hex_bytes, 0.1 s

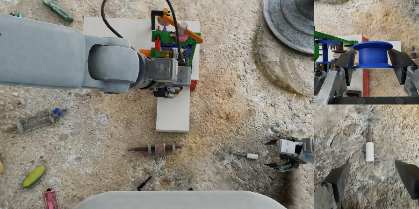R 350 1135 139, -49 87 6, 12 0 99, 63. L 55 846 289, 45 87 20, -4 25 -97, 46. Camera 1201, 0 97 26, 100 0 0

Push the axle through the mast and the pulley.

8008008008008008005DD7FF7FC817800800800FC1
